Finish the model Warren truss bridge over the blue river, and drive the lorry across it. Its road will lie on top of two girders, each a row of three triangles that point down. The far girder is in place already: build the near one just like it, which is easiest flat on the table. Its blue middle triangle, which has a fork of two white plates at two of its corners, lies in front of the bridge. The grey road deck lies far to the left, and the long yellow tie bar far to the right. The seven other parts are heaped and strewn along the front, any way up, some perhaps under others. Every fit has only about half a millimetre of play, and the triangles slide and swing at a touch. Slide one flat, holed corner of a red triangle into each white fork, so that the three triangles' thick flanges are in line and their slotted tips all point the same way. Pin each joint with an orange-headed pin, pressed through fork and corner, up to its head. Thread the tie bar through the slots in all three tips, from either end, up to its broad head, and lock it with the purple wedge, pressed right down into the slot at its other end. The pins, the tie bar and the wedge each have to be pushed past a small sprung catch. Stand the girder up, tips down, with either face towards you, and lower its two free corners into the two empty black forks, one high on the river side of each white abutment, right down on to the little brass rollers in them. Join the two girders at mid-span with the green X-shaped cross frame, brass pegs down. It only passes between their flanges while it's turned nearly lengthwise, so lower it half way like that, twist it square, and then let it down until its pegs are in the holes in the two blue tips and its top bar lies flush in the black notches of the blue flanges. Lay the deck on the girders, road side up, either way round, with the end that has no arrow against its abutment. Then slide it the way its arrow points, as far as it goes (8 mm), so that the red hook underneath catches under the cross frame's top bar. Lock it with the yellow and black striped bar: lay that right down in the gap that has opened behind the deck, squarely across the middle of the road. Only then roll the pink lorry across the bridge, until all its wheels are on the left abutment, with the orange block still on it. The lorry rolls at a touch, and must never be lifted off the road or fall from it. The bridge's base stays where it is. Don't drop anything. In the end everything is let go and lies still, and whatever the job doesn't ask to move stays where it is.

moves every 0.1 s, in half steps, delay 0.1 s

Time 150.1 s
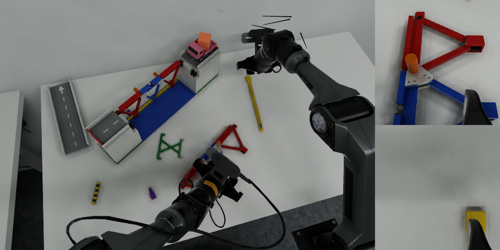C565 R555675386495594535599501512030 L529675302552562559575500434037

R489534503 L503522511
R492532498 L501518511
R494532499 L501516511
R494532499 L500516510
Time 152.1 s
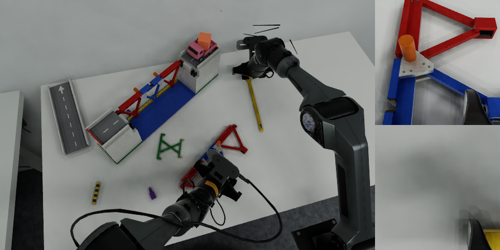C565 R553683386496594534599500512018 L530682303552562559575500434024

R500500500500500500490 L500500500500500500486
R500500500500500500492 L498502500500500500491
R500498500500500500492 L498502500500500500490
R500498500500500500492 L498502500500500500490
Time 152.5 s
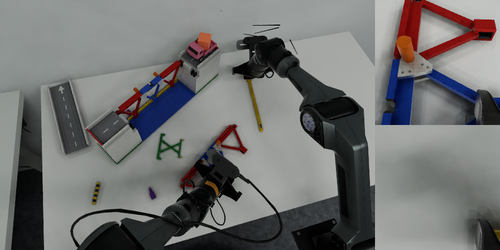C565 R553683386496594534599500512017 L530682303552562559575500434020

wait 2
R505478495
R510456492
R529448476500502500490
R543446461
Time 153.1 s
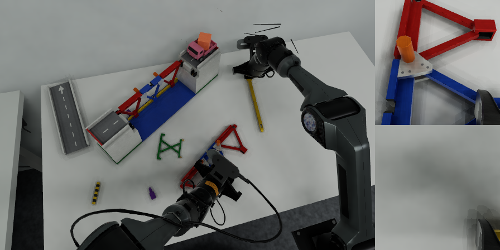C565 R554681385496594534599500511017 L530682303552562559575500434020

R554462456498516500490
R562476464500530502490
R559486471500540502490
R557490477501546502490
